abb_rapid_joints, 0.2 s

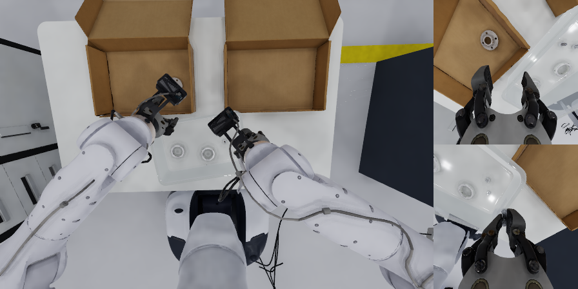R joints -12 -57 1 -91 -8 19 75, 449 -108 149, 14 10 -99, 63 -78 1, 8. L joints 26 -61 -18 -76 26 -4 -71, 531 110 121, 25 -21 -95, -73 -68 -4, 59. Camera 546 -31 710, -19 0 -98, -3 -100 1
T_ROB_R: MoveAbsJ [-12.4,-56.6,0.5,-91.5,-8.1,19.5,74.9], vmax, fine, tool0;
T_ROB_R: g_MoveTo 7.5;
T_ROB_L: MoveAbsJ [26.0,-60.9,-18.2,-75.9,26.5,-3.6,-71.3], vmax, fine, tool0;
T_ROB_L: g_MoveTo 59.2;

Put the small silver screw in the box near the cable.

T_ROB_R: MoveAbsJ [-11.7,-57.1,1.2,-85.2,-7.5,17.2,74.8], vmax, fine, tool0;
T_ROB_R: g_MoveTo 0.0;
T_ROB_L: MoveAbsJ [26.5,-57.8,-17.3,-82.7,25.6,-6.0,-73.9], vmax, fine, tool0;
T_ROB_L: g_MoveTo 59.1;
